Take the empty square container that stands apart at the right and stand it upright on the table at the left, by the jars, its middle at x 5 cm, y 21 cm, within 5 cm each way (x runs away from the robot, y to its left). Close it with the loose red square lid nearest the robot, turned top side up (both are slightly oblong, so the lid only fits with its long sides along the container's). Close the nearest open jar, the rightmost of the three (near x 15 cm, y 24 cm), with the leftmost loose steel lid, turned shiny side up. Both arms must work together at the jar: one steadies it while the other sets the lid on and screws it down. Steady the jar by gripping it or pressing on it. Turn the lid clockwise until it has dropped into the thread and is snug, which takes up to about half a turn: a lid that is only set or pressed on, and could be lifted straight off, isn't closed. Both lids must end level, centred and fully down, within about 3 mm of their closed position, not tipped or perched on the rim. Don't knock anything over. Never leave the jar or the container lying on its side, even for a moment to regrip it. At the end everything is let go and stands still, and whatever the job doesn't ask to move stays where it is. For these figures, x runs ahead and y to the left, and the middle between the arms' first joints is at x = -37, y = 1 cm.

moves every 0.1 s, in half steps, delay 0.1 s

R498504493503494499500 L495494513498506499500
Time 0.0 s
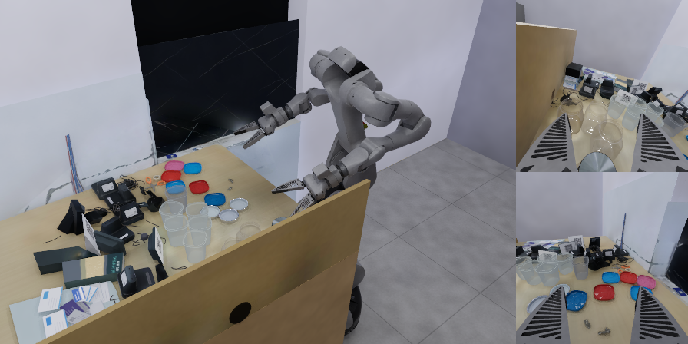C535 R480764704414540468467503594119e637721740 L521764580414537465454473584119e669722652

R497510486505488498500 L492486527496514499500
R490516469508476496500 L486474557493528495500e537488426
R487524455510468497500 L478462584492540493500e540492400
R484528445512462496500 L471456602488548491500
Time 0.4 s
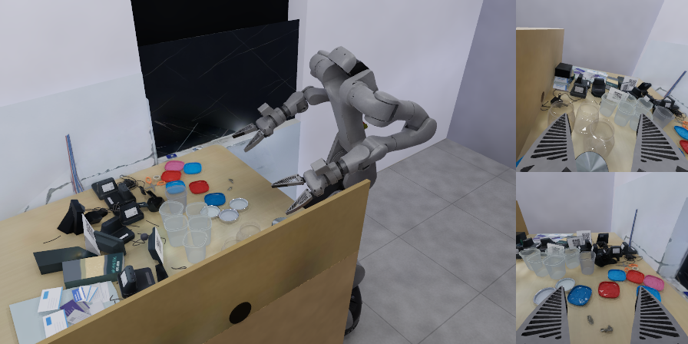C535 R479768700419544460456500590119e631728745 L520760588411538476465476591119e673721643

R484530445513460494500 L468450605488550493500
R484514467507476498494 L479466563492530497500
R490500488503492503494 L490490535494516498500e508486420
L495498513498506499500
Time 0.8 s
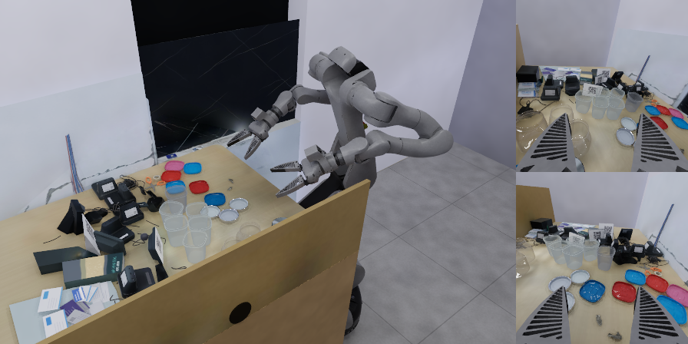C535 R477772692430549448438496579116e618740755 L516754602409541495487482597119e677719620

hold
hold
hold
hold
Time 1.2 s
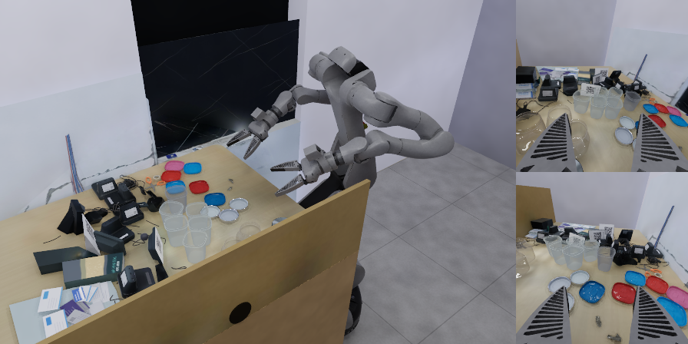C535 R476772692430548447438495578113e617740755 L516754603409541497489483598119e677719618

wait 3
R498506493501494498484 L492492510498506499500
R497512484503488497484 L485484518496514499500
R490520469510476495493 L467466537492528497500
R485526454513464494500 L451450553489540496500e396576341
R477528447514458497500 L437436556484546496500e365528285
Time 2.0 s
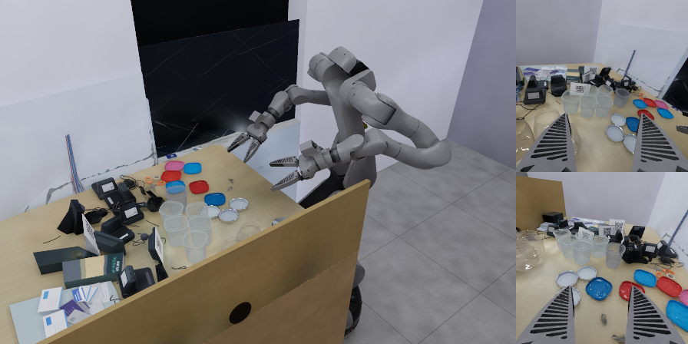C535 R477777686439553441428495569096e607745760 L512750610410543509502484599119e669724603

R475528446516456497500 L435432557482552496500e348456267
R479530441517456495500 L431428556480556497500e342398283
R476530442516456497500 L429428549478554496500e346356325
R473528446516456497500 L435442538483548500500e371364385
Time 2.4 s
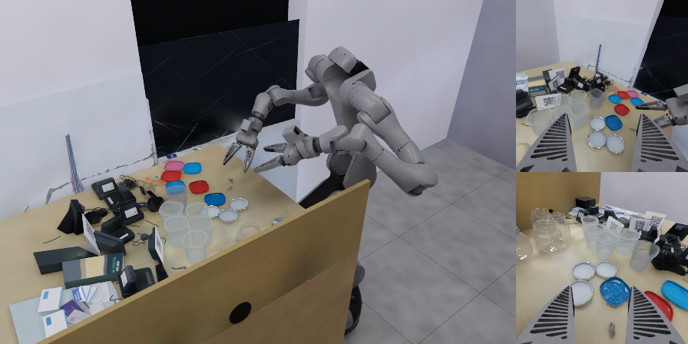C535 R474784676459561432412493547096e581750770 L503740621418547532531489594119e647722569

R470524447514456497500 L439454521484544503500
R464520447515456499500 L445468512489540502500
R461516450515458499500 L442468502490538505500e418388473
R454510450515458501500 L444468501489540507500e411390481
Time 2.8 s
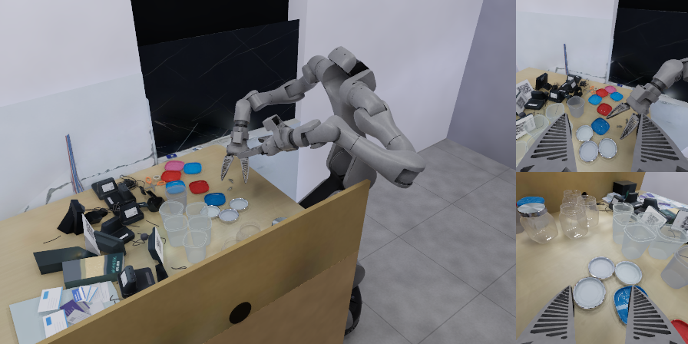C535 R474794663487570430401495514096e551748773 L493732630434551555561494579119e625696552

R447508447513458500500 L436452494490538511500
R447502447510462502500 L432442494489540513500e373536475
R447496447508466503500 L430436505491544514500e350558480
R462496452506472500500e411466436 L438438518492542510500e355542490
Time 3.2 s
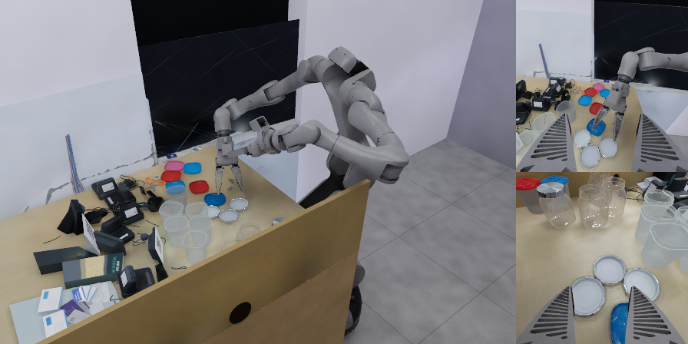C535 R471803652513579439402500480096e524743760 L486733630451554568580497560119e606689548

R469494457506478500500e424462447 L448442521495534509500e381514500
R463482472503486503500 L465454515499518508500
R476484479499490502500 L478474507500508506500
R490492488 L489494502
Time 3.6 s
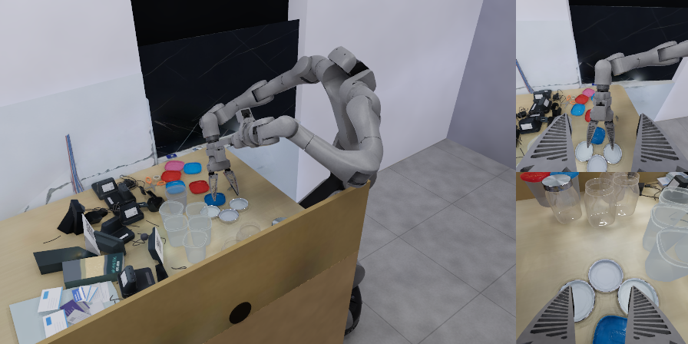C535 R467804646522581445406503466096e512739750 L478725633463555575590501543119e587694547

R496492492e488486504 L494498500
R499494497e490486509 L496502499
R490488498 L496502499
R495490496 L496502499
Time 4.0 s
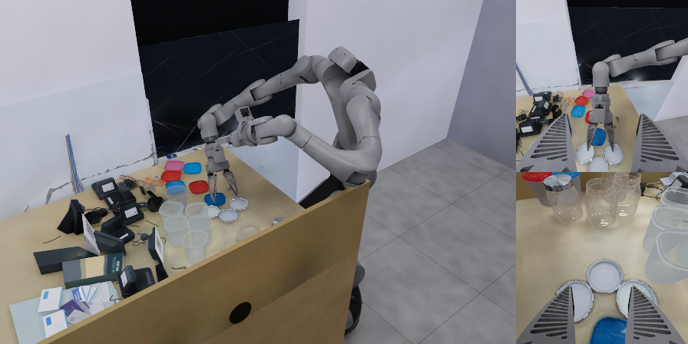C535 R467805645523581446406503465096e510737749 L478724633463555575591502542119e586693547

R500492494 L496504499
R499494496
R499496497
hold
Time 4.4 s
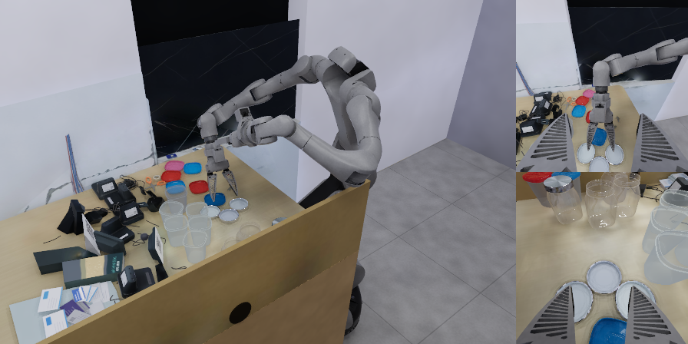C535 R467804645523581446407503465096e510737749 L477724633463555575591503542119e586693547

hold
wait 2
R502510488
R505522474501500503500
R509538463
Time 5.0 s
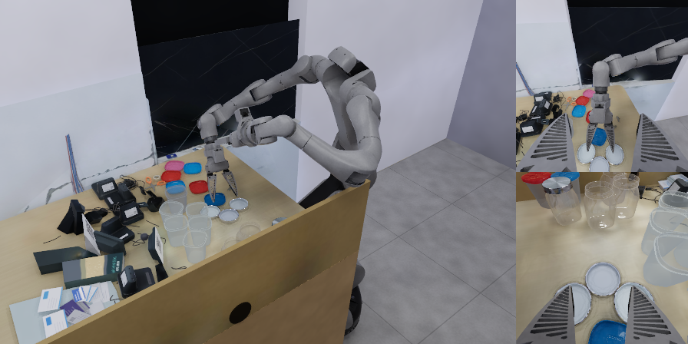C535 R467804643522581445406502465096e509737748 L477725633463555575591503542119e586694547

R511546457e495502479
R511544464e493500483
R501530473
R506528479
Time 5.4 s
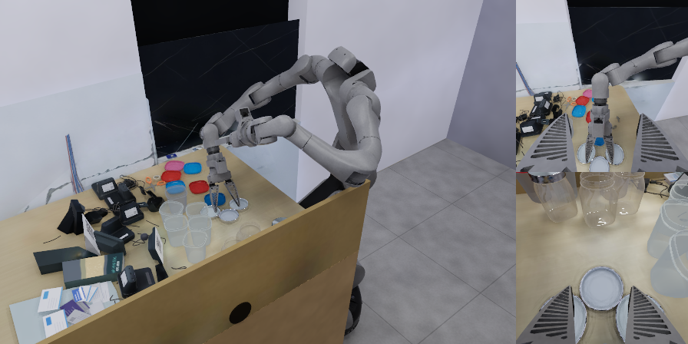C535 R469813636522581446406502465096e509739743 L477725633463555575591503542119e586694547

R508528484
R508522490
R508518496e497496503
R506514500502500501495e497494508
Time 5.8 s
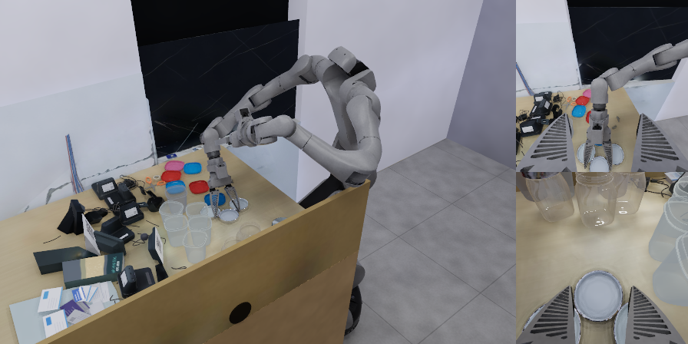C535 R470817632522581446406502465096e509740740 L477725633463555575591503542119e586694547

R493500502499500502495
R497498501499500502492
R499500502500500500492
R502502501500500500492
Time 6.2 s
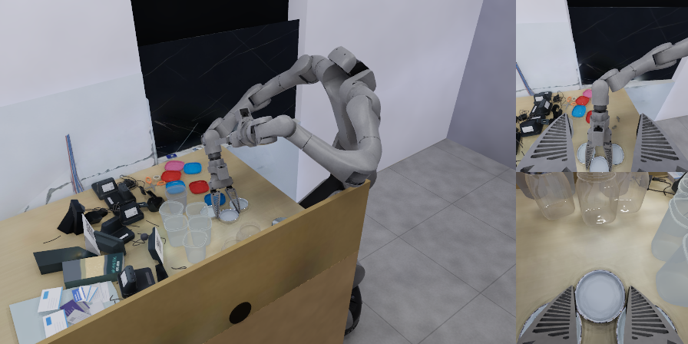C535 R470818632521581445407501464088e509739741 L477725633463555575591503542119e586694547

R501502503500500500492
R502502501500500500492
R502502501500500500495
R502500501500500500495
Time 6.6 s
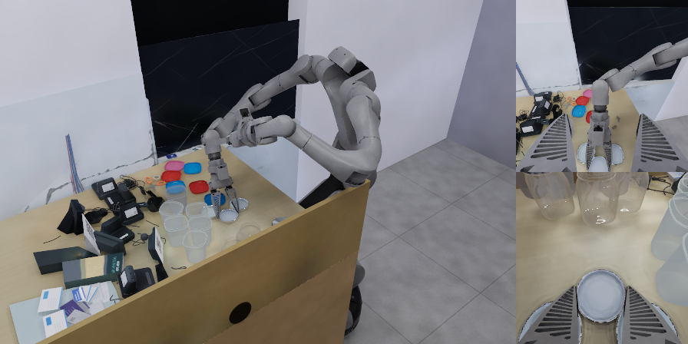C535 R470818632521581445407501465082e509739741 L477725633463555575591503542119e586694547

R500500500500500500506
hold
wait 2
R498486499
R500472500
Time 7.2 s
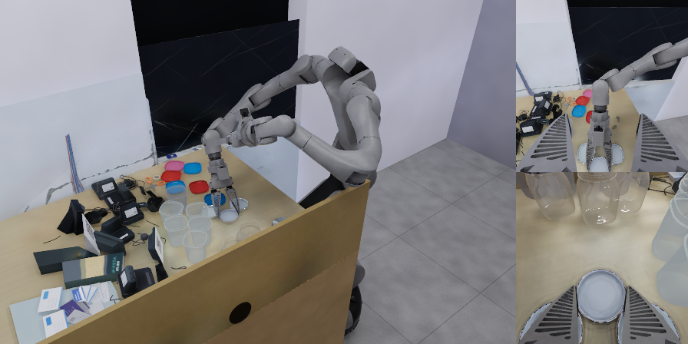C535 R470817632521581446407501465082e509739741 L477725633463555575591503542119e586694547

R500450500
R498432499
R496436499
R498448499
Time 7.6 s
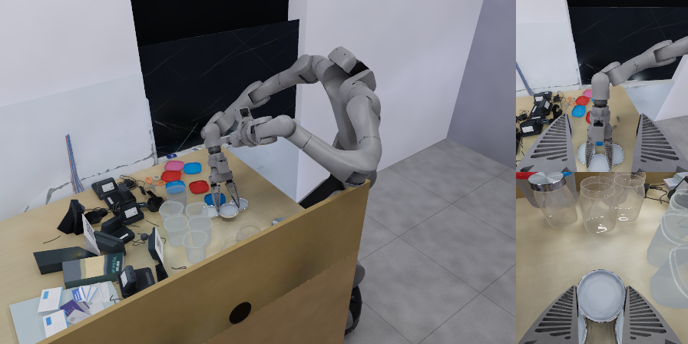C535 R470810632521581446406501465082e507737743 L477725633463555575591503542119e586694547

R498464499e483474511
R498474499e483474511
R493486502
R496492501
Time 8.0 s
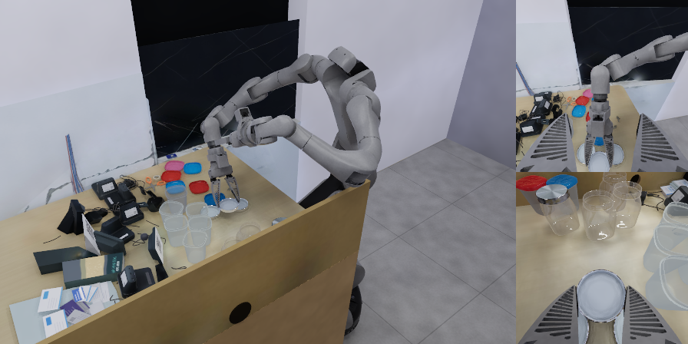C535 R470802632521581445406501465082e505733745 L477725633463555575591503542119e586694547

hold
hold
hold
hold
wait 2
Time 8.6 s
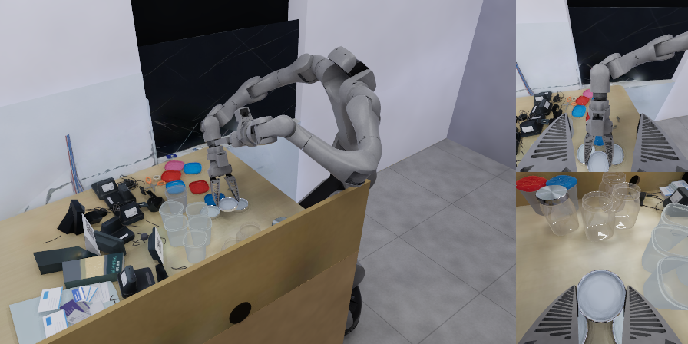C535 R470801632521581445406501465082e504732745 L477725633463555575591503542119e586694547

R503492499498504493500
R504482499495510485500
R503460503489520471500
R509448510485526459500
R510444512483530452500
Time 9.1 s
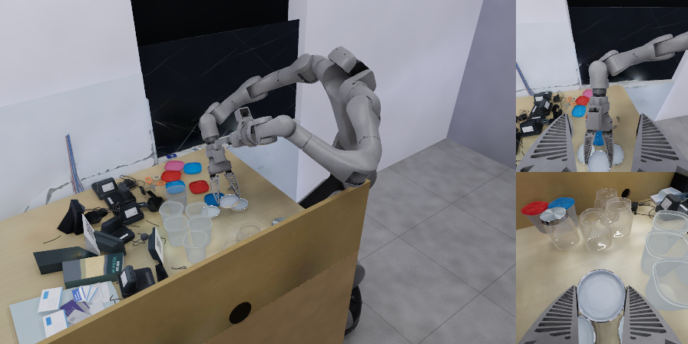C535 R471794632528574438405513473082e505732747 L477725633463555575591503542119e586694547

R512444513482532449500
R512444513482532449500e517504534
R512446513482532449500e522506538
R505444515482534449500
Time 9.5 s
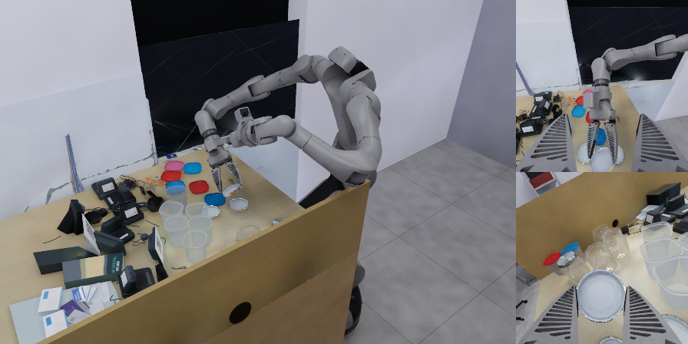C535 R472780633535551422411545489082e508734751 L477725633463555575591503542119e586694547

R510446514482532449500
R514452516482530449500
R514450514482530449500
R511456517481528446500
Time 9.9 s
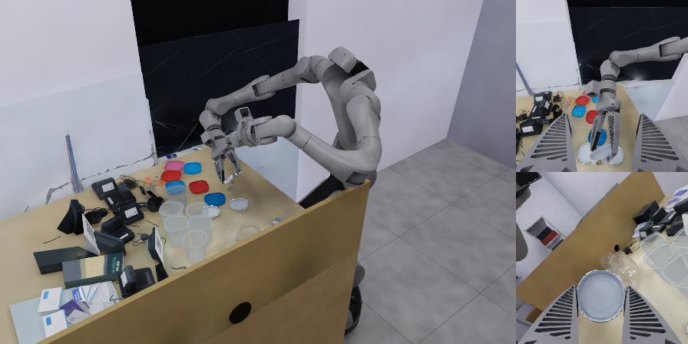C535 R472766635530526408432573499082e515737758 L477725633463555575591503542119e586694547

R508458520479524446500
R496462524475522446500
R489464526472520447500
R486466527470518447500
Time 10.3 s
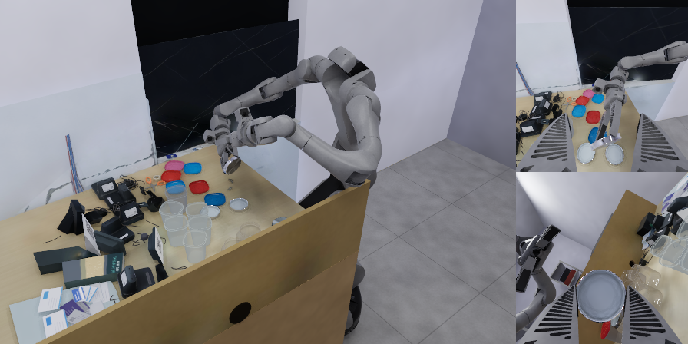C535 R472756638520503402459591494082e523741763 L477725633463555575591503542119e586694547

R484462526470518449500e555538494
R484460526470518449500e563540497
R491464524470518447500
R490470522473516450500
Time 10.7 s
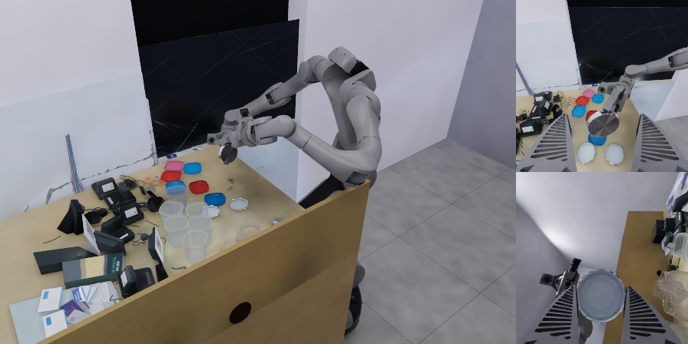C535 R468745644501473404497596473081e535748763 L477725633463555575591503542119e586694547

R491470520474516454500
R491476518479514465500
R495484515483510470500
R493490512490508481500
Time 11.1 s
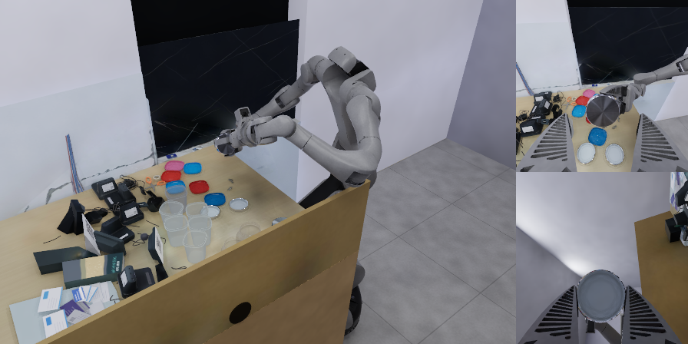C535 R466739648482459411521587456081e546752765 L477725633463555575591503542119e586694547

R495494509493506489500
R494498506498504495500
R495502502
R494502504
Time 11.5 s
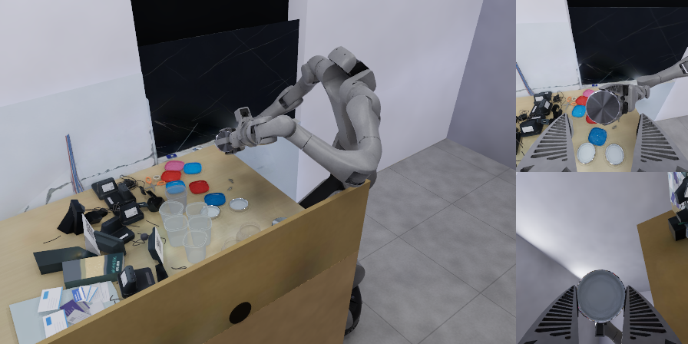C535 R466738649477457413526583451081e550752766 L477725633463555575591503542119e586694547

R494500504
R494500504
R494500504
hold
hold
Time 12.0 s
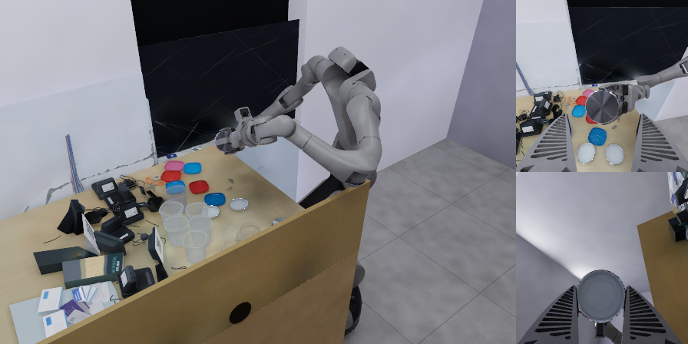C535 R466738649476457413526583451081e551752766 L477725633463555575591503542119e586694547

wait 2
L494508511500502500496
L488518521
L479528535500500500488
L471536545500500500490
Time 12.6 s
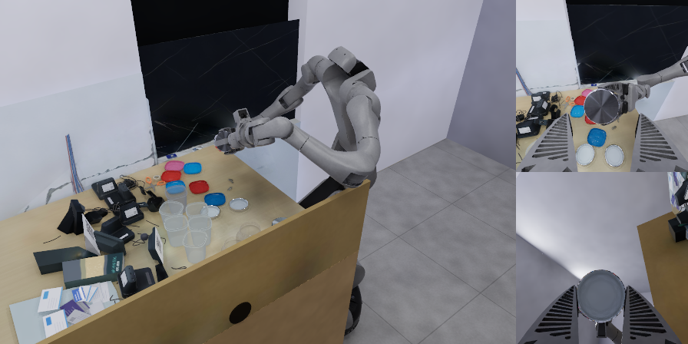C535 R465738649476457413526583451081e551752766 L475728636464555575591502542112e583695547

L477534545
L482524538
L486518527
L490516522
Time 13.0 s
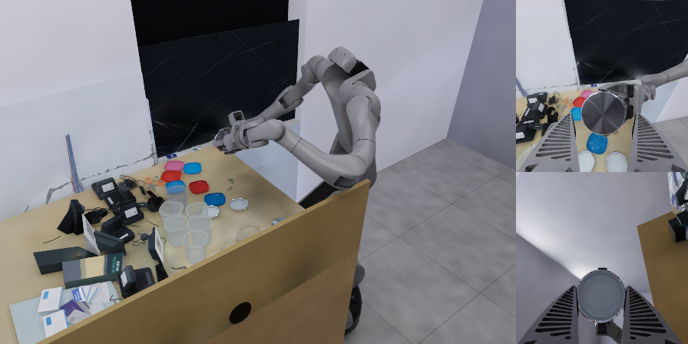C535 R465738649476457413526583451081e551752766 L471733643464555576591502542104e577699549

L493512514
L497508509
L497504503500500500492
L498504499498500499492
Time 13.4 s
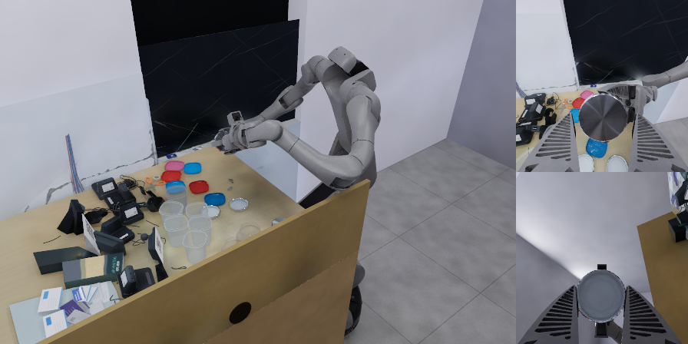C535 R465738649476457413526583451081e551752766 L470735647464554576591502541104e575701550

L501502498498500499484
L501498498500500500484
L500498500500500500484
L502498501500500500484
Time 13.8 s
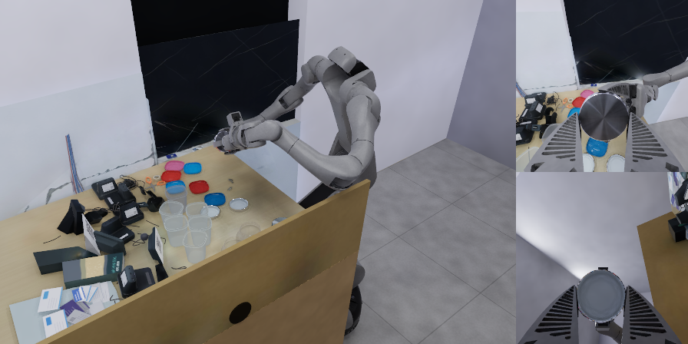C535 R465738649476457413526584451081e551752766 L469736647464555575591502542084e575701550

L502498501500500500484
L500498500500500500492
L500498500500500500492
L500500500500500500492
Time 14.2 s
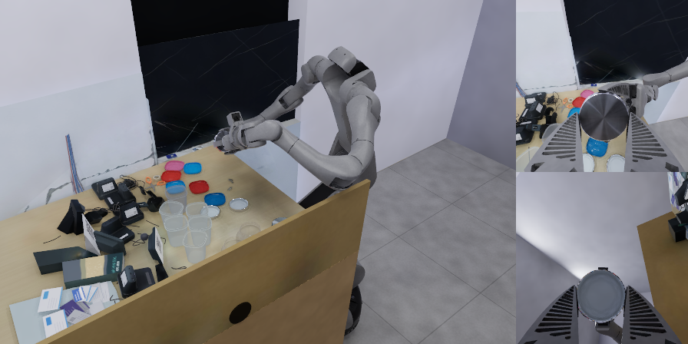C535 R465738649476457413526583451081e551752766 L469736647464555575591502542084e575701550

hold
hold
hold
R500500500500500500527
R500502500500500500527
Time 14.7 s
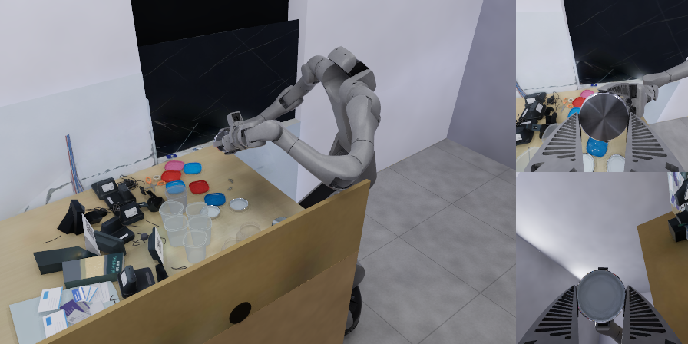C535 R465738649476457413526583451087e551752766 L470736647464555575591502542084e575701550

R500502500500500500515
hold
hold
hold
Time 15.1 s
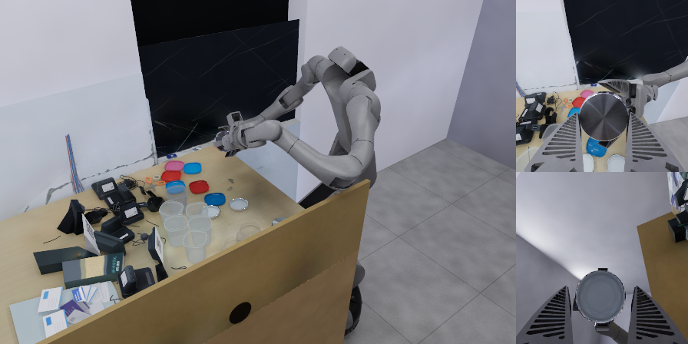C535 R465738649476457413526583451106e551752766 L470736647464555575591502541084e575701550

hold
R506508513 L507490488
R512516526 L514482473
R518538528503498514500 L528488446494492494490
R523556523506496525500 L539496427490486488490
R516558491509494539500 L549526418482476479490
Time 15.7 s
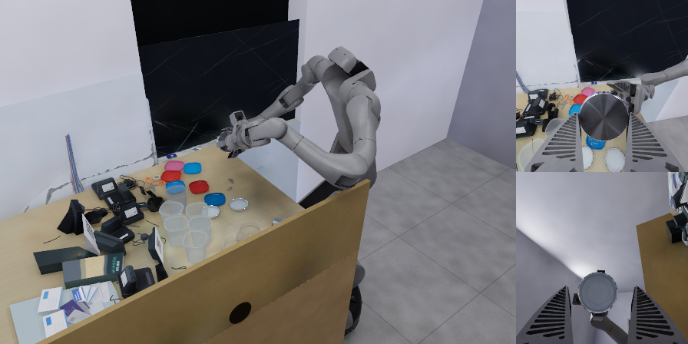C535 R468744654479457412520586453106e550752765 L474733640464558573590500544084e580698549

R516562457511494553500 L553550417478470473490
R508552443509494558500 L557560419477468470490
R504548442510494561500 L556560420475468470490
R502550441510494561506 L556560420475468470490
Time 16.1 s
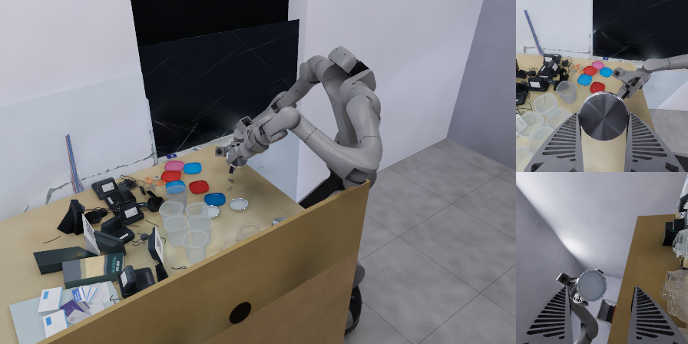C535 R473758646500461408489592461106e540755754 L484742624463574556578492563084e587690547

R505552440510494561506 L555556420475468470490
R507552441510494561505 L543540399471464475490e516370502
R507552441510494561500 L535526391470462478490e507382509
R507554441511494564500 L534524393470460478490e493402512
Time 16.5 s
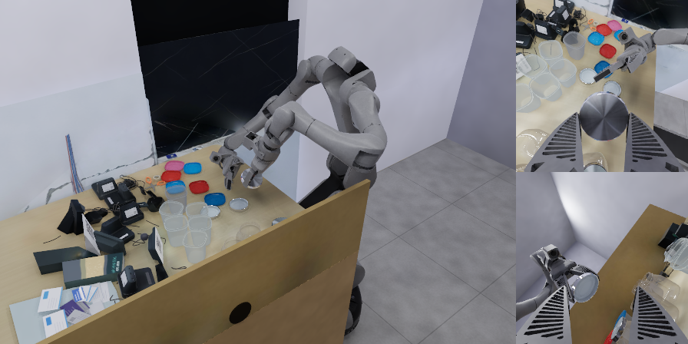C535 R477770634519474405453582468112e530754743 L499759612475590536561485578083e588675546

R501554445511494564500 L534524393468460476490e480424514
R506556443510494561500 L536528396468462476490e469442514
R512558438510494561500 L540536402469464474490
R512560438512494562505 L529536419475470480490
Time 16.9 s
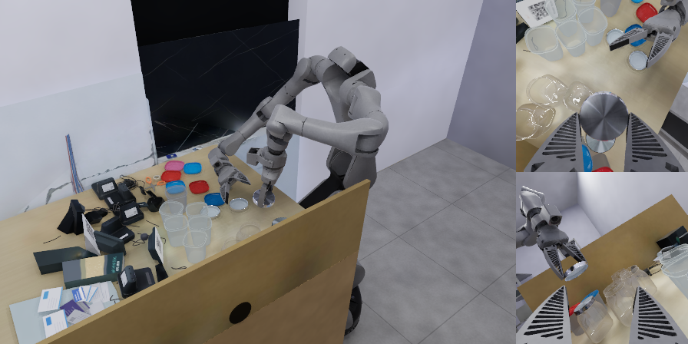C535 R479781625531491405426560471113e524752736 L509767596487598516539490591083e584663548

R513560441512492560505e480490484 L521538435480476484490
R512552445509492557500e482490491 L514544460488484487490e467480514
R506544449508494554500 L506546479492490493490e470486513
R505534457506496543500 L492528487496496501490
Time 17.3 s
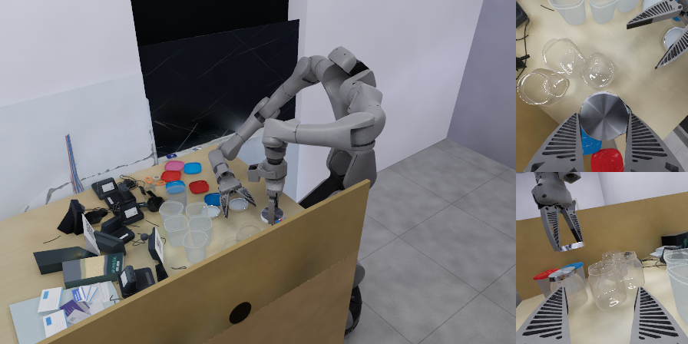C535 R484796612534517407407523470117e521751732 L516778583501600500521499598083e577659551

R508528465505496534500 L494520494
R506520477503496522500 L499514497e491488507
R505508485502498513500 L501508498e490480509
R499504491502500507500 L489494496
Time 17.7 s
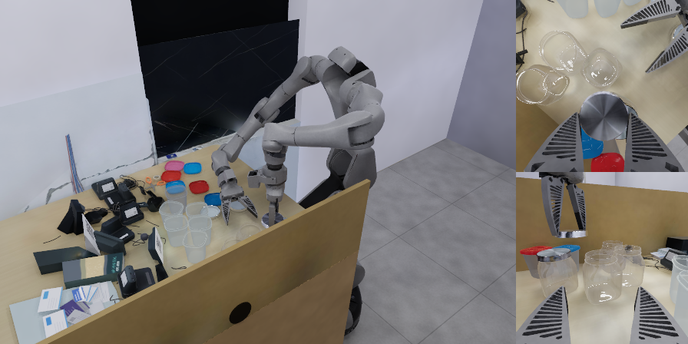C535 R485801606532527409405504468117e520751731 L517783582501600500520500598083e575658552

L491496497
L497500497
hold
hold
hold
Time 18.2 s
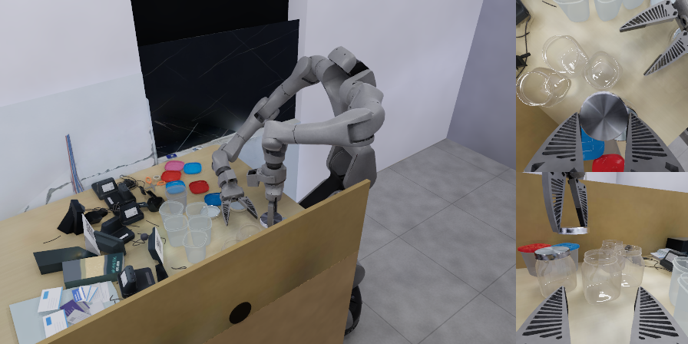C535 R486801605531528409405503468117e520751731 L516782581500600499520501598083e575656553

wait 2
R504504482
R508508465
R513512447
R517514436
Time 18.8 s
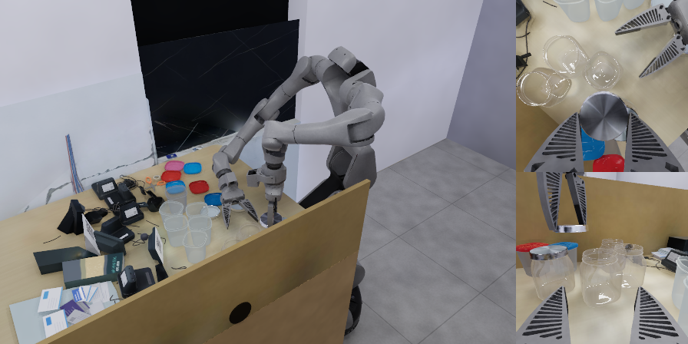C535 R486803602531528409405503468117e520751729 L516782581500600499520501598083e575656553

R520512439
R520508445
R516506457
R513504464
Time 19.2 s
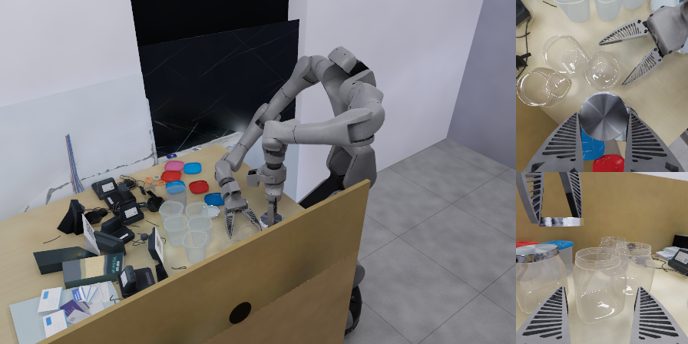C535 R490807590531529409405503468117e521751717 L516782581500600499520501598083e575656553

R509504476
R505502485
R501498492498500499460
R499498496500500500460
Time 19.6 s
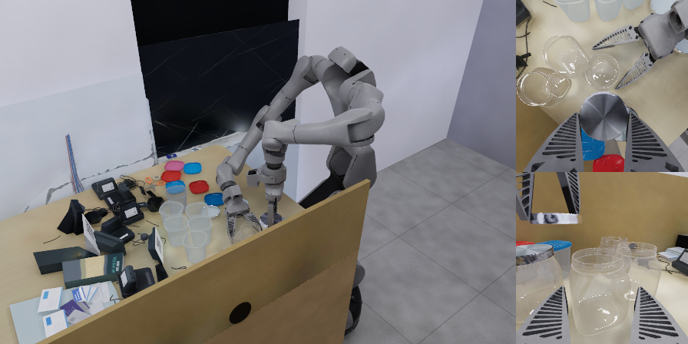C535 R491808585531528409405503468107e522751712 L516782581500600499520501598083e575656553

R501496498500500500460
R500498500500500500460
R499500502500500500460
R502500501500500500460
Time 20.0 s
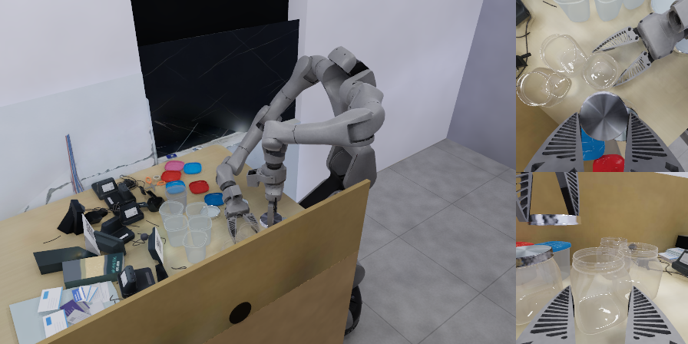C535 R491807585531528409405503468096e522751712 L516782581500600499520501598083e575656553

hold
Re505502491
Re505500491
R506500500
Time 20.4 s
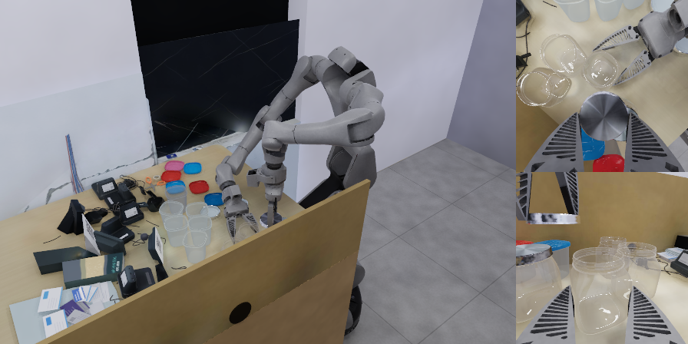C535 R491807585531529409405502469096e523751712 L516782581500600499520501598083e575656553

hold
hold
hold
hold
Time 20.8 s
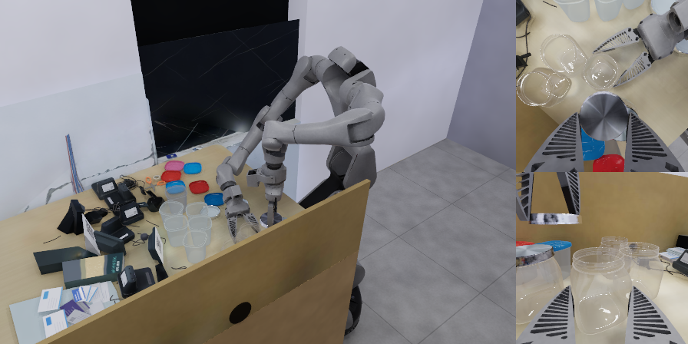C535 R492807585531529409405503468096e523751712 L516782581500600499520501598083e575656553

hold
hold
hold
L485502501498516499490
